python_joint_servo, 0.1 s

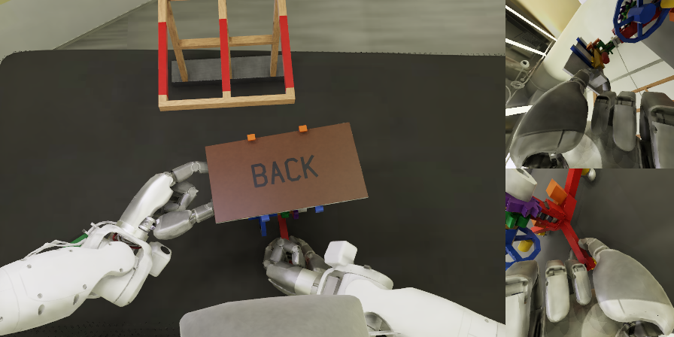R joints 43 -48 8 115 137 1 18, 355 -23 40, 85 14 -51, 17 -99 1, 12, tips -45 -81 193, -43 -98 193, -28 -73 100, -8 -77 94, 10 -85 84. L joints 99 -63 -46 116 -22 -42 37, 402 95 222, 19 -97 -17, 98 21 -7, 17, tips -46 80 192, -46 106 191, -28 77 99, -7 79 94, 11 85 83. Camera 170 35 1015, 32 1 -95, 2 -100 0
right.servo_j([0.748, -0.845, 0.137, 2.010, 2.387, 0.021, 0.321])
right.gripper.move(0.012)
right.move_thumb(-0.045, -0.081, 0.193)
right.move_index(-0.043, -0.098, 0.193)
right.move_middle(-0.028, -0.073, 0.100)
right.move_ring(-0.008, -0.077, 0.094)
right.move_little(0.010, -0.085, 0.084)
left.servo_j([1.726, -1.097, -0.804, 2.028, -0.393, -0.730, 0.639])
left.gripper.move(0.017)
left.move_thumb(-0.046, 0.080, 0.192)
left.move_index(-0.046, 0.106, 0.191)
left.move_middle(-0.028, 0.077, 0.099)
left.move_ring(-0.007, 0.079, 0.094)
left.move_little(0.011, 0.085, 0.083)

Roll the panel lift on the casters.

right.gripper.move(0.000)
right.move_thumb(-0.045, -0.080, 0.193)
right.move_index(-0.043, -0.099, 0.194)
right.move_middle(-0.028, -0.073, 0.099)
left.gripper.move(0.032)
left.move_thumb(-0.049, 0.074, 0.194)
left.move_index(-0.048, 0.110, 0.192)
